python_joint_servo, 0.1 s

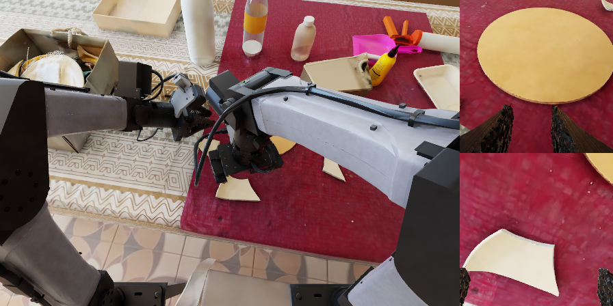R joints 36 105 75 -61 -3 19, 258 -29 52, -5 3 -100, 29 -96 -5, 92. L joints -5 112 59 0 54 46, 401 54 59, 26 -84 -47, -95 -31 2, 30. Camera 54 3 551, 46 -1 -89, 1 -100 1
right.servo_j([0.623, 1.834, 1.311, -1.059, -0.057, 0.325])
right.gripper.move(0.092)
left.servo_j([-0.092, 1.957, 1.030, -0.004, 0.944, 0.809])
left.gripper.move(0.030)

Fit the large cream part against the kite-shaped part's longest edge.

right.servo_j([0.690, 1.886, 1.371, -1.097, -0.064, 0.429])
right.gripper.move(0.094)
